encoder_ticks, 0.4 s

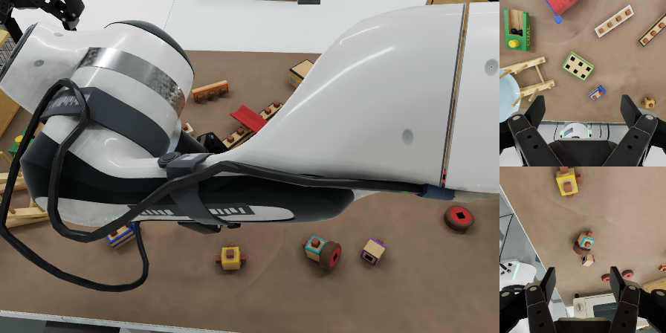R joints 37 25 33 -84 -29 74 -12, 306 66 200, 7 -53 -84, 99 -5 11, 64. L joints 1 -8 -3 -101 -3 91 -2, 500 383 344, -3 -2 -100, 5 -100 2, 88. Camera -7 -2 703, 61 9 -79, 9 -100 -4
2472,2328,2421,1096,1716,2891,1908,64,2060,1959,2009,899,2019,3079,2022,88

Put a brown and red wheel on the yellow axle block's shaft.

2514,2436,2420,1142,1664,2879,1836,65,2060,1959,2009,899,2019,3079,2022,88
